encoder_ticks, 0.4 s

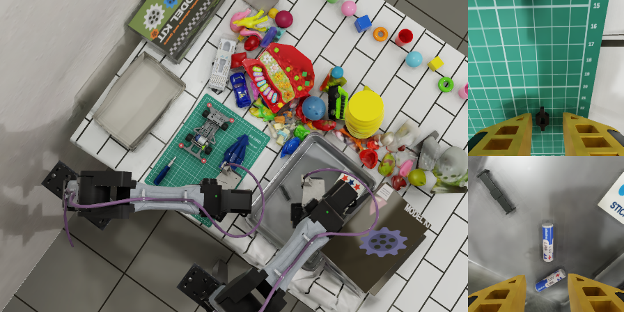R joints -10 102 72 -60 0 -45, 314 -284 77, 0 1 -100, 57 -82 0, 30. L joints -56 114 74 -50 0 -57, 199 -65 19, 0 -1 -100, 3 -100 1, 20. Camera 213 -105 1422, 8 5 -100, 60 -80 1
1936,3208,2872,1365,2043,1536,30,1414,3348,2890,1483,2049,1397,20

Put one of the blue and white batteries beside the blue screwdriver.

1934,3234,2827,1435,2045,1534,30,1426,3302,2914,1411,2047,1409,20
